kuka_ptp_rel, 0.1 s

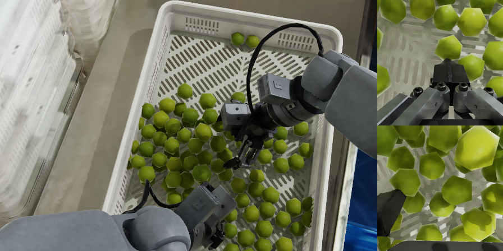R joints 7 76 -100 28 68 18 -52, 583 -60 51, 0 61 -79, 100 0 0, 98. L joints 4 -65 80 -87 -76 21 -23, 437 -56 32, 34 -42 -84, -79 -61 -2, 0. Camera 116 33 1101, 44 -3 -90, -7 -100 0

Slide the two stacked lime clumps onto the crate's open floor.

R: PTP_REL {A1 0.04, A2 -0.15, A3 0.03, A4 0.19, A5 0.04, A6 -0.01, A7 0.07}
R: GRIP(98.3)
